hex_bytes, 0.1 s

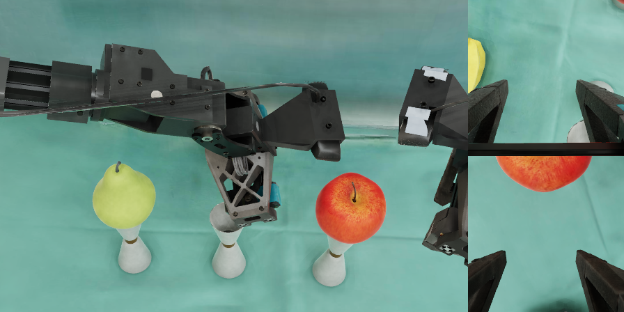R 211 517 336, -30 94 18, 39 -5 92, 54. L 35 582 437, 30 91 29, 12 27 -96, 53. Camera 715, 0 78 63, 100 0 0

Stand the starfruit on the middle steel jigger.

8008008007FA7FC7FE0A779E70B8B483C6F98F908E
